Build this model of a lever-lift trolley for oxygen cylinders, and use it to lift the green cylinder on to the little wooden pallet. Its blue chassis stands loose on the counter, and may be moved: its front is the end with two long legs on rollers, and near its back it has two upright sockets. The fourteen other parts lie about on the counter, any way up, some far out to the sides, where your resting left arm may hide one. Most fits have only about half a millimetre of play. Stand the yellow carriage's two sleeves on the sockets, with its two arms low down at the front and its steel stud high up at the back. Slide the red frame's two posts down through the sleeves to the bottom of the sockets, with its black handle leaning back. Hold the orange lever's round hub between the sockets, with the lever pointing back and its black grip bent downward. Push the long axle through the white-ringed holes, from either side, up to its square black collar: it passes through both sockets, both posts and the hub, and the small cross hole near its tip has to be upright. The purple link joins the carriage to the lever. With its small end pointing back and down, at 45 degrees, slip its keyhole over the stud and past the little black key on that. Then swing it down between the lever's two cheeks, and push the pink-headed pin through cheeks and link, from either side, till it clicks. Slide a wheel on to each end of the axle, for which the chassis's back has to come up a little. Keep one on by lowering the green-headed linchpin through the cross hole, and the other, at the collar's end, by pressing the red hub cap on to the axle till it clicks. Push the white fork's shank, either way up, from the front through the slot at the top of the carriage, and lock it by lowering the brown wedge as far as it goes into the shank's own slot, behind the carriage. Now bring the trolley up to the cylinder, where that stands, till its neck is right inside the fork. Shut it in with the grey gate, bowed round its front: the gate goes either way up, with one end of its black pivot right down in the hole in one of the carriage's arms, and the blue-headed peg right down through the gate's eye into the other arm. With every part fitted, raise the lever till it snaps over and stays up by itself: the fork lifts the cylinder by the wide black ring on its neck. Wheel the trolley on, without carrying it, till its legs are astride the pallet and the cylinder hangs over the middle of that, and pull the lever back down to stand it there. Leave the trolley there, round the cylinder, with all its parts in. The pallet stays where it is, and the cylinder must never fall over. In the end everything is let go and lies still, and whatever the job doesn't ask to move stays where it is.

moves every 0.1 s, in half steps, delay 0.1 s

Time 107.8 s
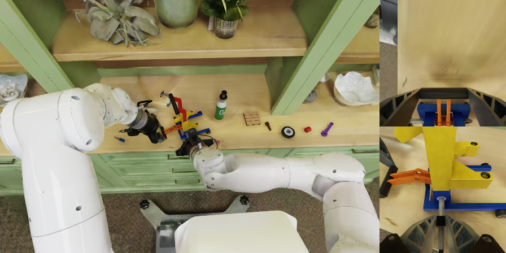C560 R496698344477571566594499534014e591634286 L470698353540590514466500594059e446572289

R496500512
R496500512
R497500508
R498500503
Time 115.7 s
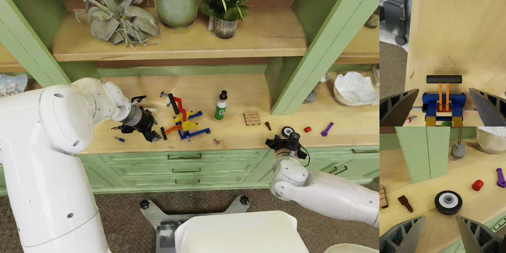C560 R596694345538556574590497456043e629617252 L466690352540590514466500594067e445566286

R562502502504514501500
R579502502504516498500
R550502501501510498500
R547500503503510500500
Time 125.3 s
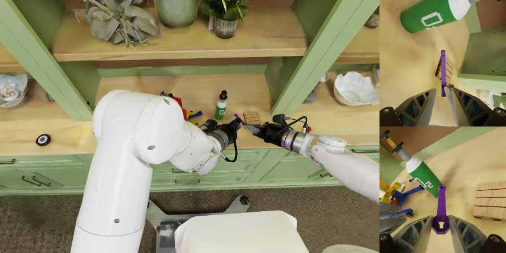C560 R556692357431544557571556543023e629618250 L547684353555554563545417532021e478571289

L514506505
L512508504
L512508504e485518511
L510508502e480518511
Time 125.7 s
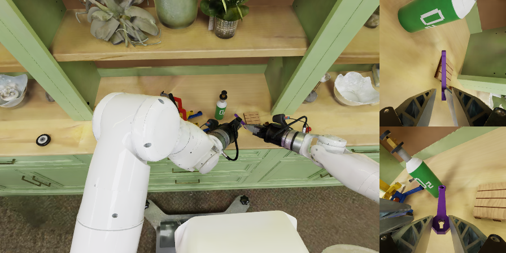C560 R556692358431544557571555543023e629618250 L548686355555554564545417532021e476574290

L509500501
L507496497
L507498497
L507498497
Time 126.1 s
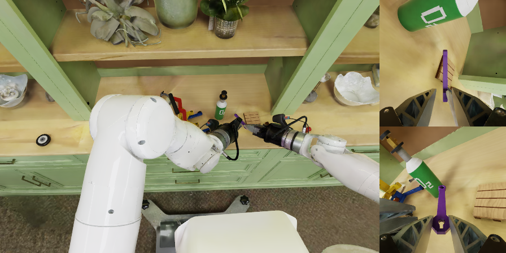C560 R556692358431544557571555543023e629618250 L549686355555554563545417532021e474576291

L507498497
L507498497
L507498497
L504498498
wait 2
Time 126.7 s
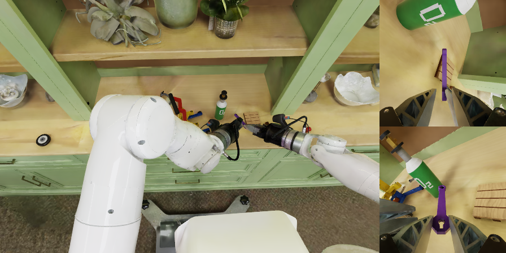C560 R556692358431544557571555543023e629618250 L549686355555554563545416532021e475577292

hold
L510508510
L518516520
L521516522499500502500
L509510511
L508508510e487518508
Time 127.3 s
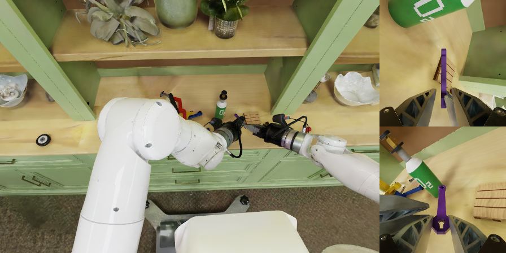C560 R556692358431544557571555543023e629618250 L552688358555555563546417532021e476580292

L509512511e483524510
L509508511
L508506510
L505506506
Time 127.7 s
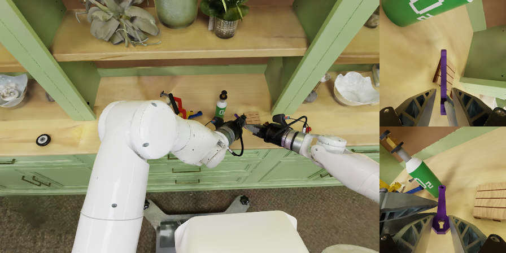C560 R556692358431544557571555543023e629618250 L554690360555555563546417532021e475582293

L507506505
L507508507e491518506
L507508507e488520506
L504504505498500499479
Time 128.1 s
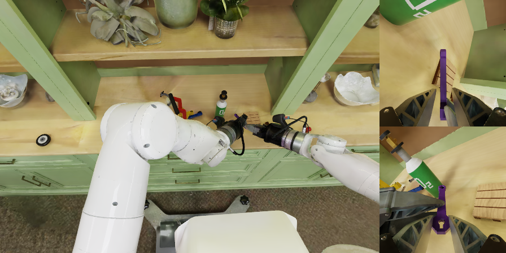C560 R556692358431544557571555543023e629618250 L555692361555555563546417532021e474585294

L502500504500500500479
L500500503500500500492
L499500502500500500494
L499500502500500500494
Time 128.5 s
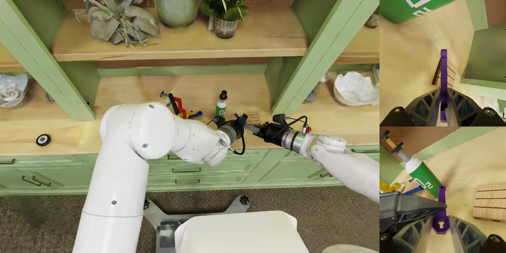C560 R556692358431544557571555543023e629618250 L556692362555555563546417532007e474586294

L499500502500500500494
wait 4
R500500500500500500514
R500500500500500500511
R500500500500500500508
hold
hold
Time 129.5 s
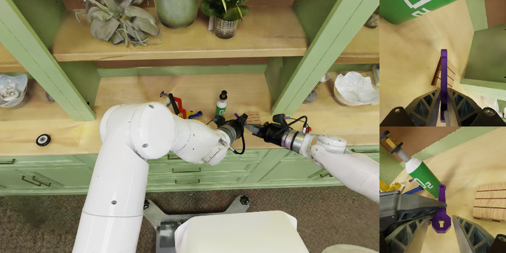C560 R556692358431544557571555543033e629617249 L556692362555555563546417532007e474586294

hold
R514492488
R525484478
R521488483
R515490486
R515488486
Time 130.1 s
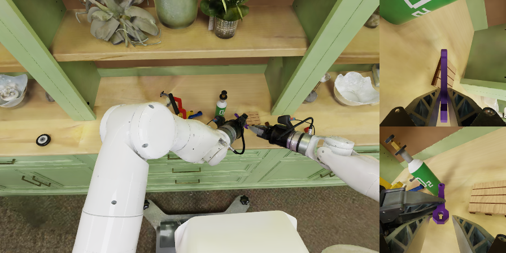C560 R560689354431544557571555543033e631614247 L556692362555555563546417532007e474586294

R517490485
R512492489
R510494490
R508494491
